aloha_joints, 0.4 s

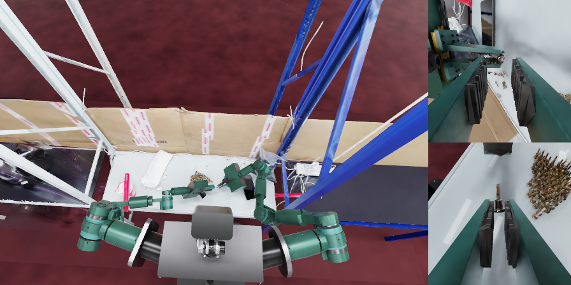R joints -72 114 125 -73 9 99 -120, 344 -34 95, -24 66 -71, 94 35 0, 10. L joints 66 73 -22 -92 -12 31 70, 321 22 124, 29 -78 -56, -20 52 -83, 21. Camera -93 -2 1517, 46 1 -89, 5 -100 1
[1.156, 1.277, -0.381, -1.604, -0.212, 0.540, 1.226, 0.26, -1.262, 1.993, 2.182, -1.275, 0.163, 1.729, -2.091, 0.13]

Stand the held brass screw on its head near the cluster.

[1.145, 1.292, -0.373, -1.570, -0.215, 0.528, 1.227, 0.24, -1.262, 1.993, 2.182, -1.275, 0.163, 1.729, -2.091, 0.08]
